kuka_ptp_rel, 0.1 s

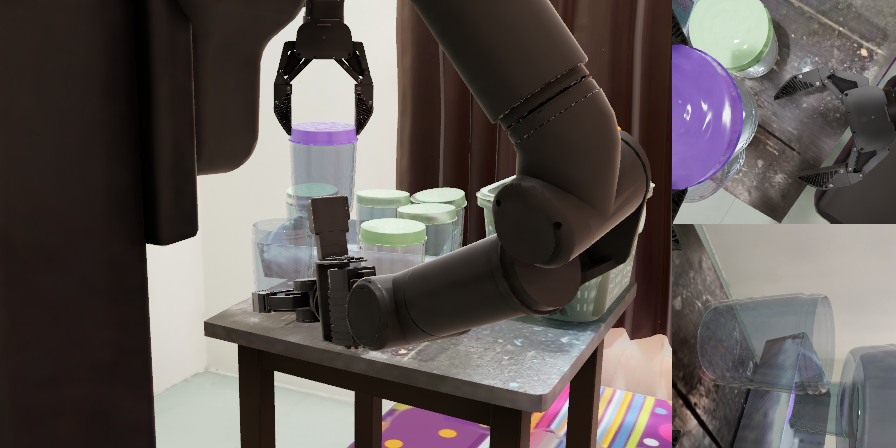R joints -8 -36 71 -96 -21 -12 -15, 321 77 37, 62 74 -26, 77 -64 0, 108. L joints -98 41 -98 -124 1 27 -84, 370 74 251, -1 0 -100, -57 82 1, 89. Camera -621 -570 405, 82 52 -23, 53 -85 0

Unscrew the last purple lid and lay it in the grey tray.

R: GRIP(107.9)
L: PTP_REL {A1 -0.08, A2 0.21, A3 -0.16, A4 -2.37, A5 -0.18, A6 -1.18, A7 -0.01}
L: GRIP(70.1)
